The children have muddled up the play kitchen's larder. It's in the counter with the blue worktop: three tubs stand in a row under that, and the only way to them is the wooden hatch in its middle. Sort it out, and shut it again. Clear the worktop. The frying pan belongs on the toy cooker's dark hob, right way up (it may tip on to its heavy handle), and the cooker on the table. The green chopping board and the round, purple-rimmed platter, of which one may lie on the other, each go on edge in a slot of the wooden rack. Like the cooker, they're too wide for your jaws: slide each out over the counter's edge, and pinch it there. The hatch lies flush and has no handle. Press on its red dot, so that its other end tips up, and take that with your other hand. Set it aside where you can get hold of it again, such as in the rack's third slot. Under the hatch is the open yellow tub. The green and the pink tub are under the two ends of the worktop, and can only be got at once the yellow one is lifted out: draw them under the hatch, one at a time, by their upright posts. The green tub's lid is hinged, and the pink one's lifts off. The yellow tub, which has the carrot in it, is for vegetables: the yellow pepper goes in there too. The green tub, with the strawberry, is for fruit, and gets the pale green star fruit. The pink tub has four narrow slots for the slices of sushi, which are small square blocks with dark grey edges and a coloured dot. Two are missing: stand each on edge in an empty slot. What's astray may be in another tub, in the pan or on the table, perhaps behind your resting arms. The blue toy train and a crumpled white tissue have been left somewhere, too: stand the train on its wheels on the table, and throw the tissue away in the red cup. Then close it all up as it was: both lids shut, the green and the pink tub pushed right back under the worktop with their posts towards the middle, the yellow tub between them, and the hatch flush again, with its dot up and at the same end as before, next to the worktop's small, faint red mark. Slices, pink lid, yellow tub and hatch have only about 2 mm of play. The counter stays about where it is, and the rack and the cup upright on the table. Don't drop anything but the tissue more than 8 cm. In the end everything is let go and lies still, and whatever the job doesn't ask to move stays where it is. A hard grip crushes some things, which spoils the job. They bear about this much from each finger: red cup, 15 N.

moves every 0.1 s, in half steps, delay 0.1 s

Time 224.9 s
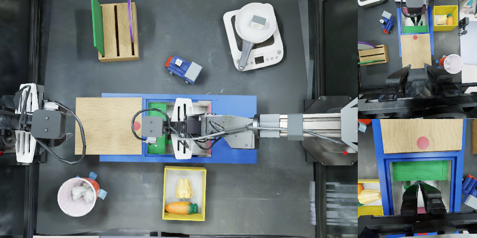C587 R495701253457590500501501600000 L442660255548588499497500400035

R478508510 L506514501501500506500
R478508510 L506514499501500506500
R478506512 L506514499499500506500
R476506510 L506514499499500506500
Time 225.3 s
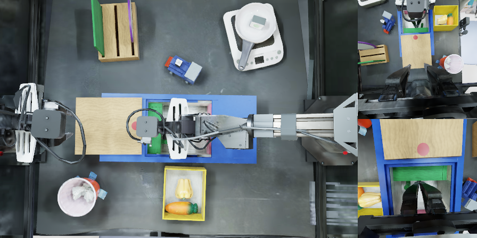C587 R492701253457590500501501600000 L442660256548588499498500400035

R478506510 L507514497499500506500
R480506513 L506514499501500506500
R478506510 L506514499501500506500
R478508512 L506514499501500506500
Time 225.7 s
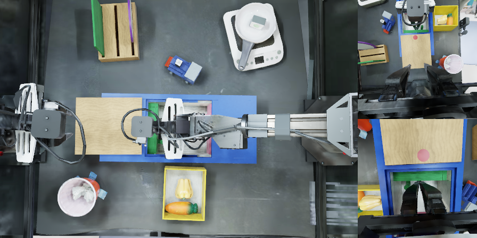C587 R489701253457590500501501600000 L442660256548588499498500400035

R478506512 L506514499499500506500
R478506512 L506514499499500506500
R478504512 L507514497499500506500
R478504512 L506514499501500506500
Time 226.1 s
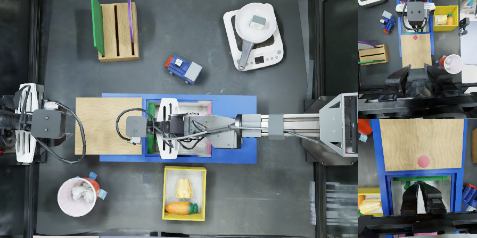C587 R486701253457590500501501600000 L442660255548588499498500400035

R478506512 L506514499501500506500
R478504512 L506514499501502506500
R478506512 L507514497499502506500
R478506512 L507514497499500506500
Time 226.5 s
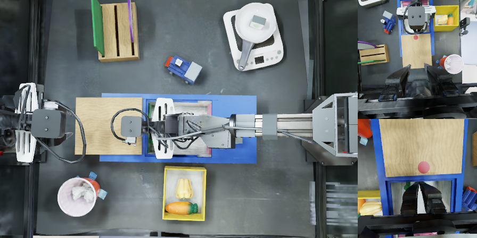C587 R483701253457591499501501600000 L442660256548588499498500400035

R478506512 L507514497499500506500
R478502510 L506514499501500506500
R500500500500500500500 L506514499501500506500
R500500500 L504516499499500508500
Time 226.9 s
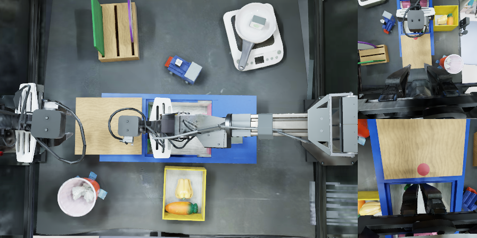C587 R483702254460591500501501600000 L442660256548588499498500400035

L507514497499500506500
L507514497499500506500
L506514499501502506500
L506516499501502506500
R522484504502500498514 L506514499501500506500
R546470506501500496506 L506514499501500506500
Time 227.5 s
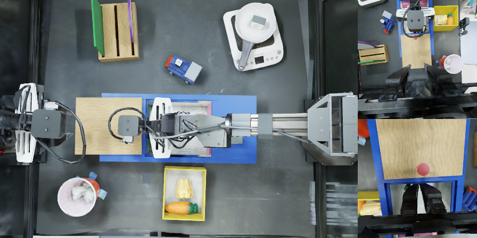C587 R483702254460592499502502600002 L442660256548588499498500400035

R555464510502500488509 L506514499501500506500
R554466515501500480505 L507514497499500506500
R553470521502500476505 L507514497499502506500
R550470525502500474500 L507516497499502508500
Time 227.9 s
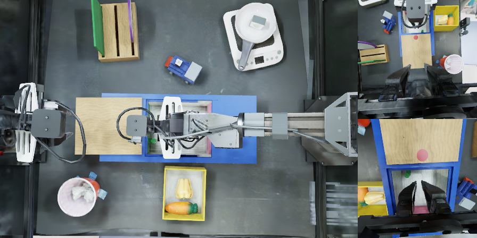C587 R492698254468595499501501600012 L442660256548588499498500400035

R544464526502500476511 L507514497499500506500
R542464526502500476511 L506514499501500506500
R542464526502502476506 L506516499501500506500
R544464526502502476500 L506516499501500508500
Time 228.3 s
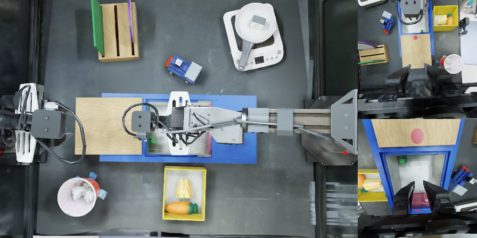C587 R501694256484599499501501600022 L442660256548588499498500400035

R550470525502500474506 L506516499499500508500
R552474527502500476506 L506514499499500506500
R550482527502500478500 L506514499499500506500
R533484522501502484500 L506514499501500506500
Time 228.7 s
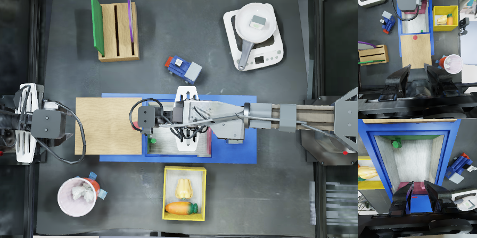C587 R510690259500600499501501600028 L442660255548588499498500400035

R527492519502500488500 L506516499501500506500
R524496516502500490500 L506514499501502506500
R522500516501500492500 L504514499499500508500
R524502516501500492500 L506514499499500506500
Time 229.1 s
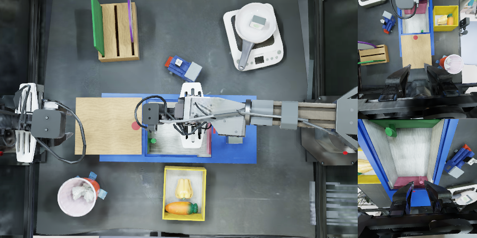C587 R515689260507600499501501600028 L442660256548588499498500400035

R524502514501500492500 L506514499501500506500
R524502514502502490500 L506514501501500506500
R524502514502500490500 L506514499501500506500
R522504514501502492500 L506514499499500506500
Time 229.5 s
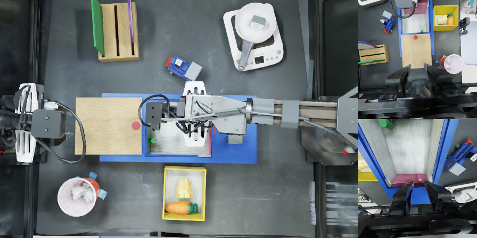C587 R518690261511599499501501600028 L442660256548588499498500400035

R518504511501500494500 L507514497499502506500
R512502510 L507514497499500506500
R508500510 L506514499501500506500
R508500510 L506514499501500506500
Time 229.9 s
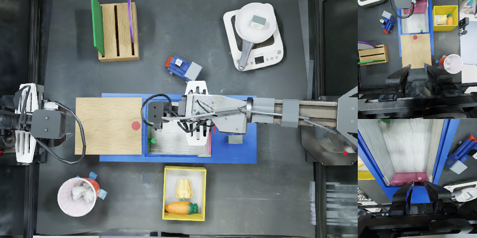C587 R519690262513599499501501600028 L442660255548588499498500400035

R508498510 L506514499501500506500
R508498510 L506514499501500506500
R507500509 L506514499499500506500
R507500509 L507514497499502506500
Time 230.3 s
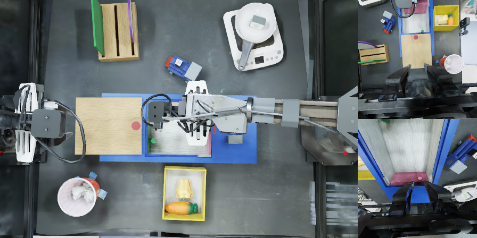C587 R519690262513599499501501600028 L442660256548588499498500400035

R505500509 L507514497499500506500
R505500507 L506514499501500506500
R505502507 L506514499501500506500
R503500505 L506514499501502506500
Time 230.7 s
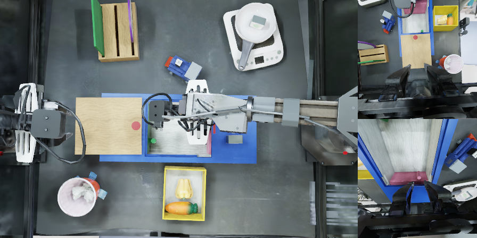C587 R520690262514599499501500600028 L442660256548588499498500400035

R503502505 L506514499501502506500
L507514497499500506500
L507514497499500506500
R501500504 L507514497499502506500
R503500505 L507514497499502506500
L506514499501500506500
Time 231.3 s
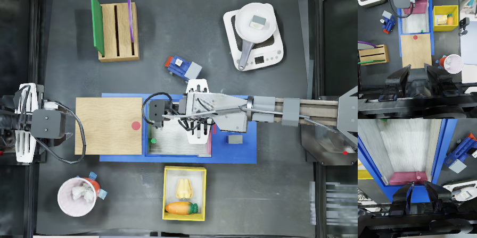C587 R520690263514599500501500600028 L442660255548588499497500400035

L506514499501500506500
L506514499501500506500
L506514499499500506500
L507514497499500506500
